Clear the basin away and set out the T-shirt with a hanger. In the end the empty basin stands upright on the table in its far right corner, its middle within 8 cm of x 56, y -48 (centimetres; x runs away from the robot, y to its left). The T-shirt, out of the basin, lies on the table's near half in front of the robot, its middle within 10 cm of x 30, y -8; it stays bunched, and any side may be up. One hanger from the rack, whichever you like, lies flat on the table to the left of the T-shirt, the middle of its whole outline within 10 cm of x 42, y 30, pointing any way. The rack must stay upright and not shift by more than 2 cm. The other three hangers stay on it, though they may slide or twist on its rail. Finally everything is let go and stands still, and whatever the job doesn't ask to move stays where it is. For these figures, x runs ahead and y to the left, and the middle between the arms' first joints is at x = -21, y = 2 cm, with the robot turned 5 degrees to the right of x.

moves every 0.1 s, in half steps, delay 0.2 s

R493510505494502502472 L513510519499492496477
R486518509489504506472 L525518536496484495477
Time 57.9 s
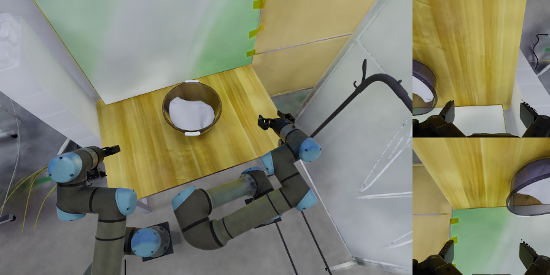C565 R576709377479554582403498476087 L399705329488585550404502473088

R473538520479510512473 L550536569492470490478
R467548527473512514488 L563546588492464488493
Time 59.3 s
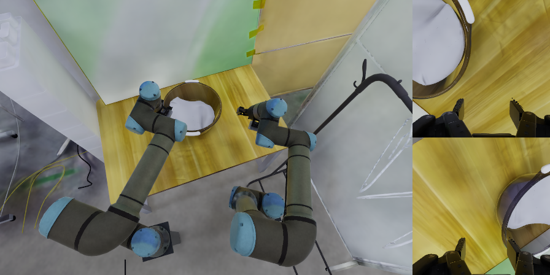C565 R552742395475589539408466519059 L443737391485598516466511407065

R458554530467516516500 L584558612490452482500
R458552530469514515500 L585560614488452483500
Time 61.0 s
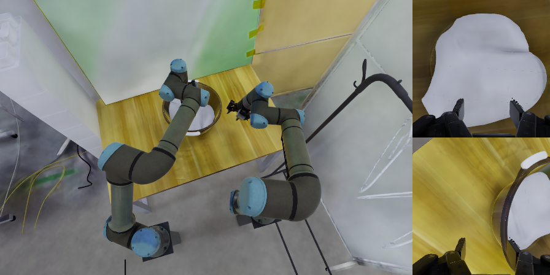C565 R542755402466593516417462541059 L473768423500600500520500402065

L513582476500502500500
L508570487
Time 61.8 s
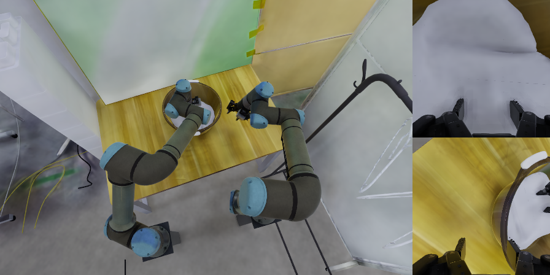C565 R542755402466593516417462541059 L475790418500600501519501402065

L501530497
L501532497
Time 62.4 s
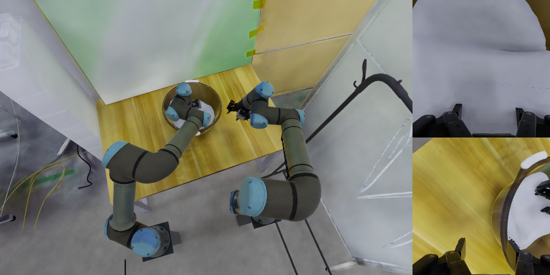C565 R542755402466593516417462541059 L475797418500600501519501402065

L502504499500500500460
L502502499500500500460
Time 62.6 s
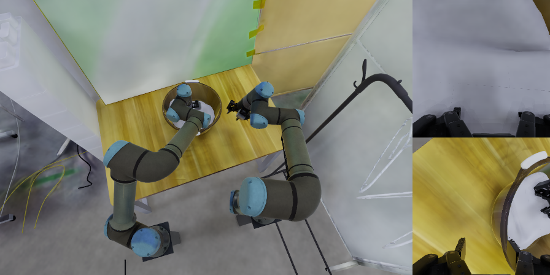C565 R542755402466593516417462541059 L475798418500600500519500402048

L501504497500500500460
L501502497498500501460
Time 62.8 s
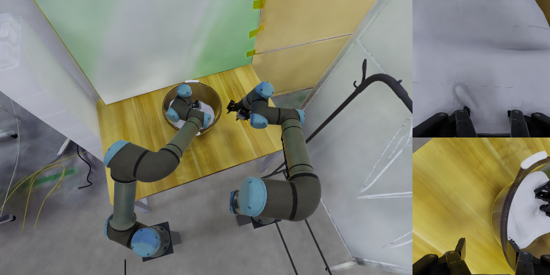C565 R542755402466593516417462541059 L475799418500600501519501402042

L501502497500502500460
L501502497500502500460
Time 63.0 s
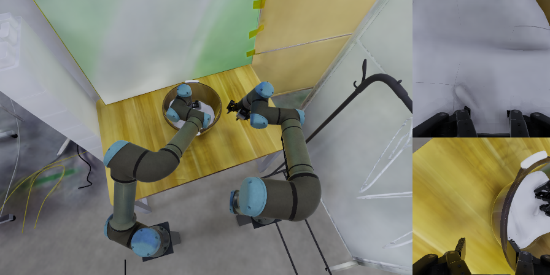C565 R542755402466593516417462541059 L475799418500600500519500402042

hold
hold
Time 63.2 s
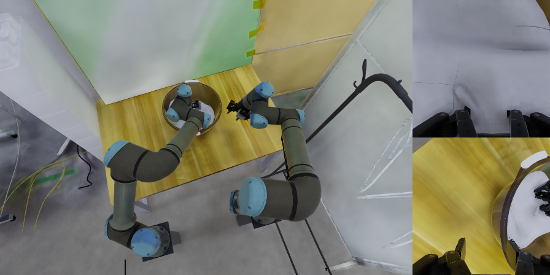C565 R542755402466593516417462541059 L475799418500600501518501402041

hold
hold
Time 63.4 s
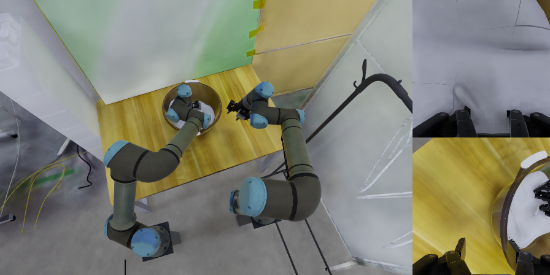C565 R542755402466593516417462541059 L475799418500600501518501402041

L500480500
L500458500
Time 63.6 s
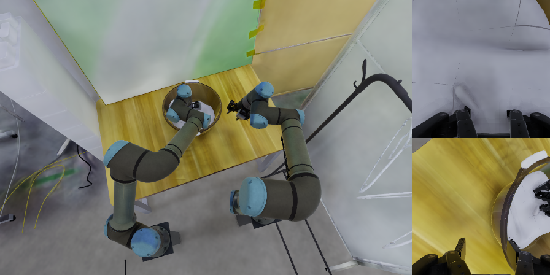C565 R542755402466593516417462541059 L475799418500600501518501402041

L500414500
L500384500
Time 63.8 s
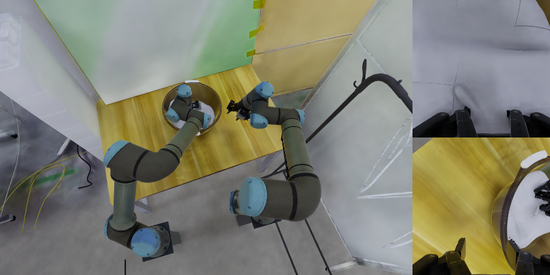C565 R542755402466593516417462541059 L475796418500600500518500402041

L500360500
L501356502
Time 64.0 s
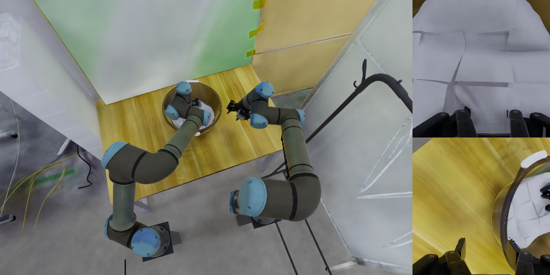C565 R542755402466593516417462541059 L475787418500600500518500402041

L501352502
L501352502
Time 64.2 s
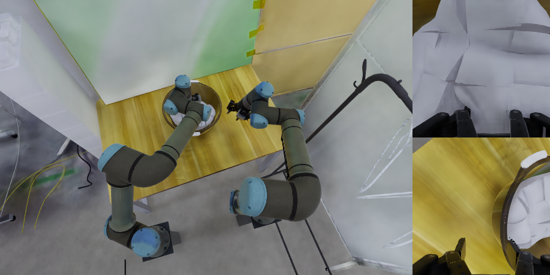C565 R542755402466593516417462541059 L475774418500600500518500402041

L489354493
L478356486
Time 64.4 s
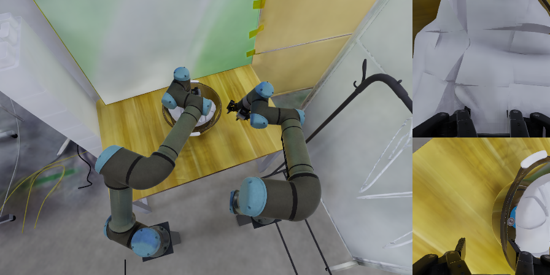C565 R542755402466593516417462541059 L475761418500600500518500402041

L443384465
L415408452
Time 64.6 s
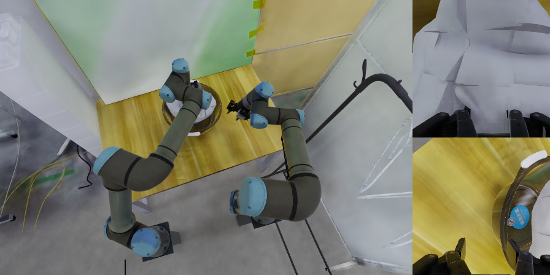C565 R542755402466593516417462541059 L474749417500600500518500402041

L393446438
L396462439
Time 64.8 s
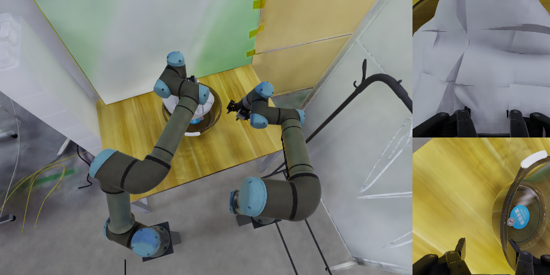C565 R542755402466593516417462541059 L467740413500600500518500402041

L419480450
L441484466
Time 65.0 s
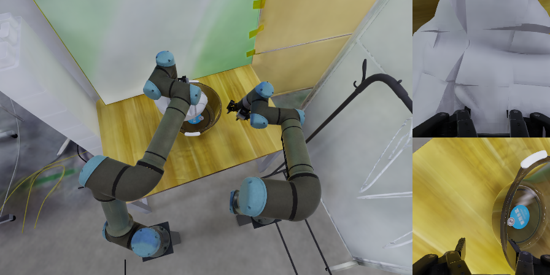C565 R542755402466593516417462541059 L458736407500600500518500402041

L473492484
L487496494
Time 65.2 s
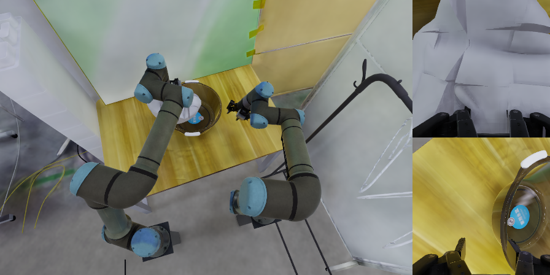C565 R542755402466593516417462541059 L452735403500600500518500402041

hold
hold
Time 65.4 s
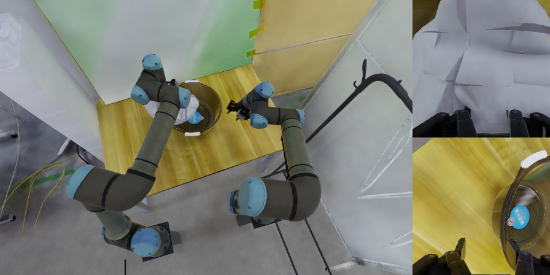C565 R542755402466593516417462541059 L450735403500600500518500402041

hold
R481514511
R461526522
R429552540
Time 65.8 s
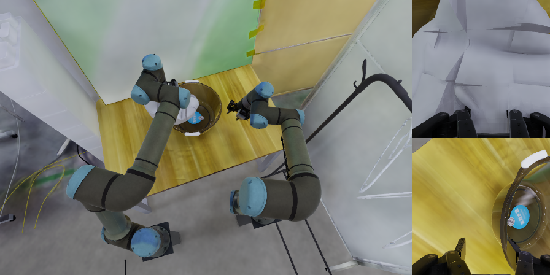C565 R541756403466593517417462541059 L450735403500600500518500402041

R412566550
R420578545
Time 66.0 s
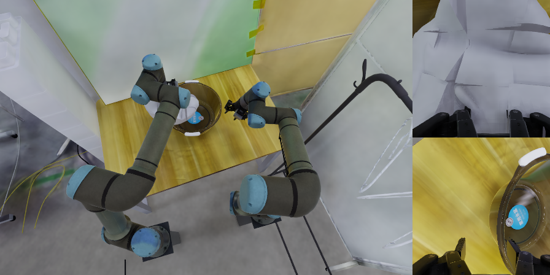C565 R536759406466593517417462541059 L450735403500600500518500402041

R441576531
R466572518
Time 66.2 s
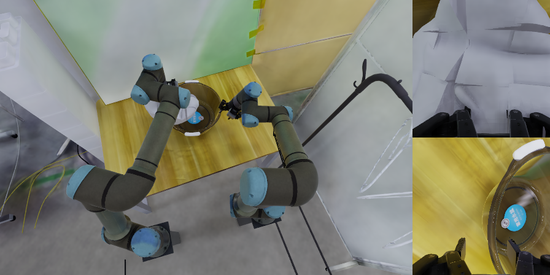C565 R527766411466593517417462541059 L450735403500600500518500402041

R470570513
R479560507
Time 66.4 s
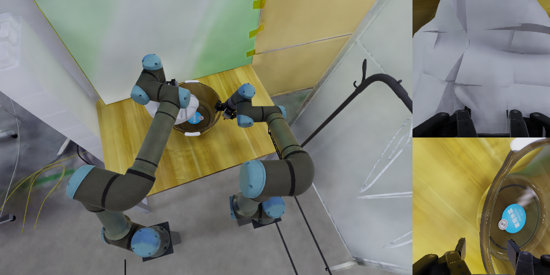C565 R524773413466593517417462541059 L450734403500600500518500402041

R479554505
R488534502499498498460
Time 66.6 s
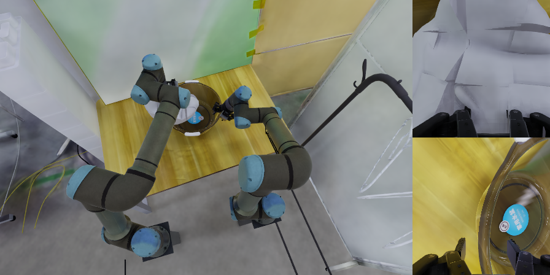C565 R522778414466593517417462541059 L450734403500600500518500402041

R494518500499498498460
R499504498499500498460
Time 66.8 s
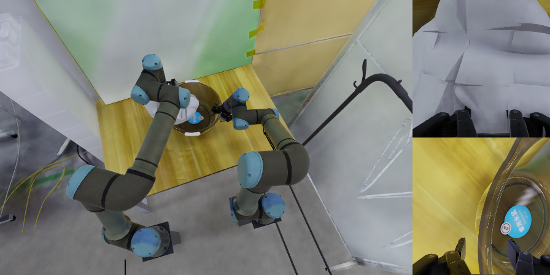C565 R521782415466593517417462541059 L450734403500600500518500402041

R498502501500500500460
R498502501500500500471
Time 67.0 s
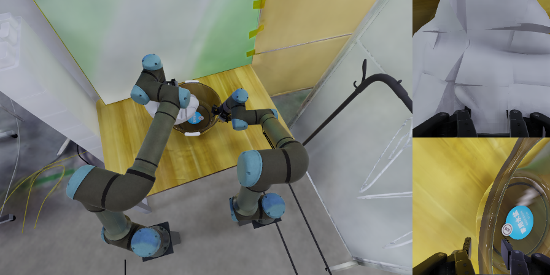C565 R521782414467593516416463540029 L450734403500600500518500402041

R500500500500500500482
R500500500500500500484
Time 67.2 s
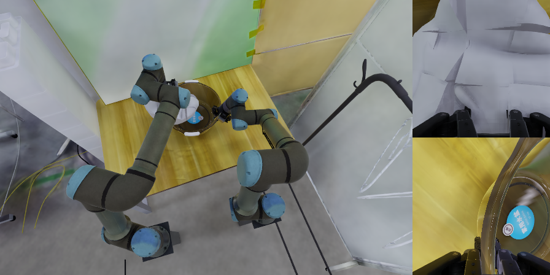C565 R520782414467593516416463540016 L450734403500600500518500402041

R500500500500500500484
R500500500500500500484
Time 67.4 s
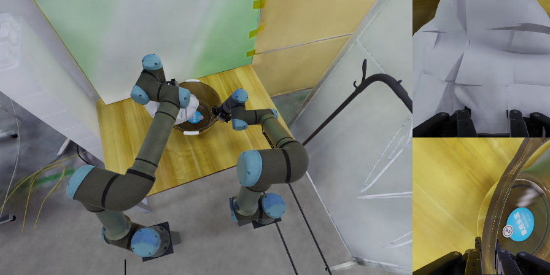C565 R520782414467593516417463541016 L450734403500600500518500402041

hold
hold
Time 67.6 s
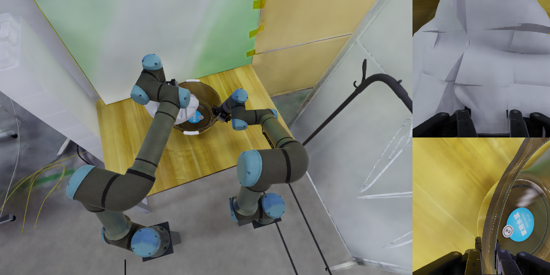C565 R520782414467593516416463540016 L450734403500600500518500402041

hold
hold
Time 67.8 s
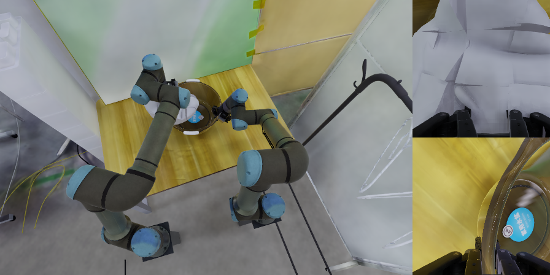C565 R520782414467593516417463541016 L450734403500600500518500402041

R500488500504500505490
R500476500506500511490
R498454501512500521490
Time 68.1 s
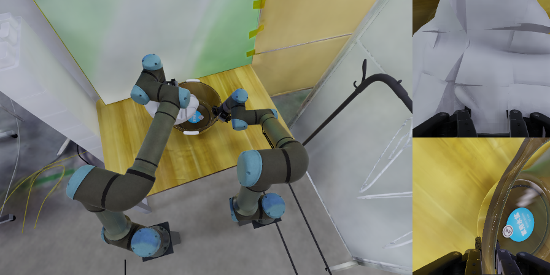C565 R520782414466593517417462541016 L450734403500600500518500402041

R498442501514500527490
R498446501513500525490
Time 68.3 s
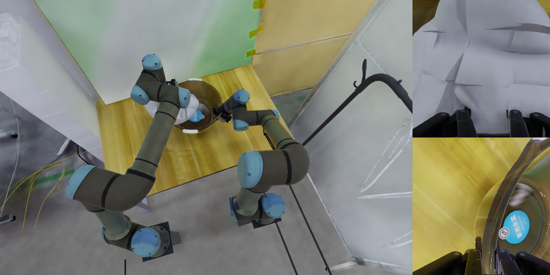C565 R520779414461590519419457540016 L450734403500600500518500402041

R498458501509500518490
R499478503505500509490
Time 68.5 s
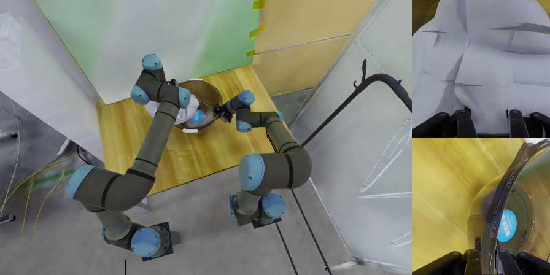C565 R520774414453585523423448538017 L450734403500600500518500402041

R501488502
R500498500
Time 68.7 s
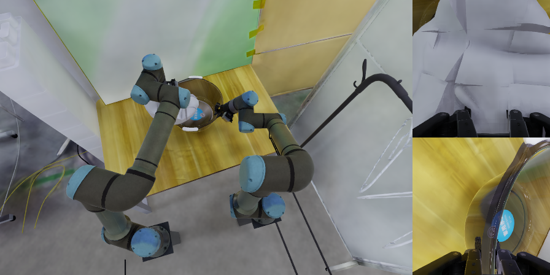C565 R520771414450583524425445537017 L450734403500600500518500402041

hold
hold
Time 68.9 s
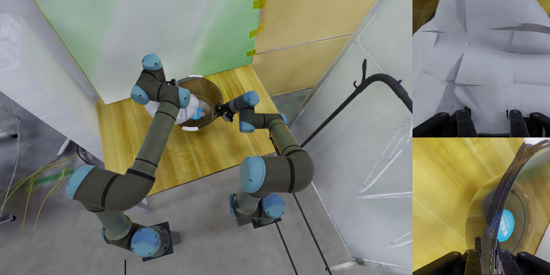C565 R520771414450583525425445537017 L450734403500600500518500402041

R498496501
hold
hold
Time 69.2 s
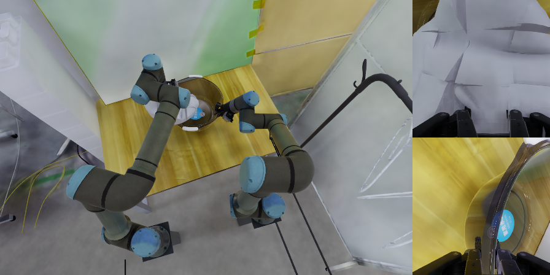C565 R520771414450583525425445536017 L450734403500600500518500402041

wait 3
R514500510500508500490
R529500517500518500490
R559500536500538500490
